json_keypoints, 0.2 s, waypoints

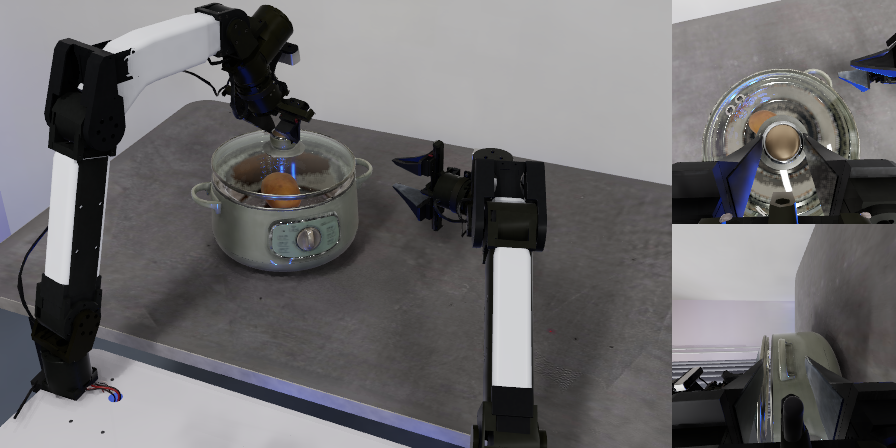R 541 17 118, 28 96 -4, 2 -4 -100, 45. L 446 183 207, 47 -12 -88, -25 -97 0, 46. Camera -674 -375 847, 77 32 -55, 38 -92 0
{"right": {"points": [507.7, -98.6, 122.0, 540.6, 18.0, 150.2, 541.8, 15.1, 84.9]}, "left": {"points": [389.8, 196.8, 311.8, 437.7, 151.1, 206.5, 453.9, 214.8, 206.7]}}

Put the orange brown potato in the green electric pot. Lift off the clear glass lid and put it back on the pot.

{"right": {"points": [507.5, -98.3, 121.7, 540.3, 18.2, 149.4, 541.6, 15.4, 85.2]}, "left": {"points": [390.6, 197.5, 310.5, 446.9, 172.0, 207.1, 452.0, 191.4, 207.0]}}
